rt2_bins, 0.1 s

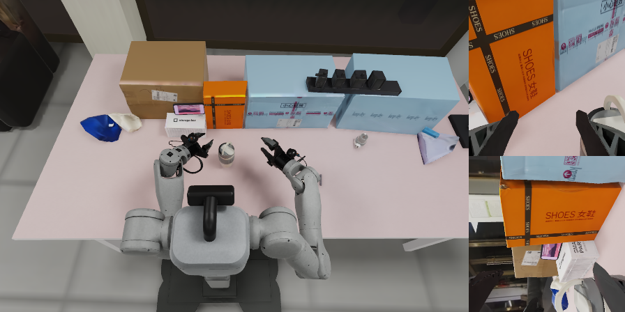R 453 -205 223, 78 60 -18, -14 -12 -98, 81. L 495 47 216, 74 -55 -40, -63 -77 -9, 54. Camera -189 -46 1276, 48 -2 -88, -1 -100 2

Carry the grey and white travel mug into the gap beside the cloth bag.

0 128 128 128 128 128 128 0 128 128 130 128 126 130 84
